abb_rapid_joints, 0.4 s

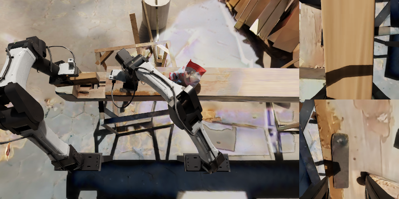R joints 43 141 125 -62 -10 -40, 370 78 52, 4 27 -96, 99 -11 1, 41. L joints 17 118 99 -75 19 102, 376 353 104, 2 -34 -94, -100 -10 2, 31. Camera 38 -22 812, 32 -1 -95, 1 -100 1
T_ROB_R: MoveAbsJ [42.6,140.5,124.7,-61.6,-10.1,-40.5], vmax, fine, tool0;
T_ROB_R: g_MoveTo 41.1;
T_ROB_L: MoveAbsJ [16.7,118.0,98.5,-75.4,19.1,101.5], vmax, fine, tool0;
T_ROB_L: g_MoveTo 31.0;

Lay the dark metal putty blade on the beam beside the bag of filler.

T_ROB_R: MoveAbsJ [44.7,144.0,124.6,-57.8,-10.5,-37.1], vmax, fine, tool0;
T_ROB_R: g_MoveTo 42.1;
T_ROB_L: g_MoveTo 0.0;
